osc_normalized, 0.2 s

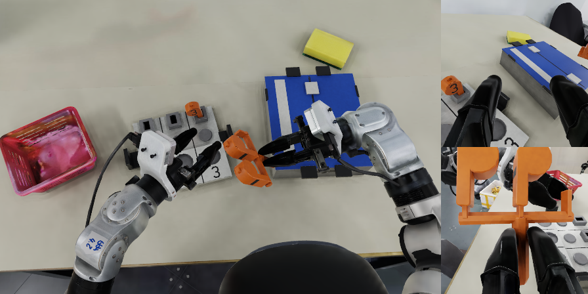R 285 -28 172, -20 97 -16, 98 20 -3, 14. L 327 74 157, 74 -65 -14, -62 -75 22, 39. Camera 76 54 682, 41 -2 -91, -4 -100 0

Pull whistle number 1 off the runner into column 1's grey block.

[0.000, 0.000, 0.000, 0.000, 0.000, 0.000, 1.00, -0.095, -0.014, 0.079, -0.054, -0.103, -0.200, 0.07]
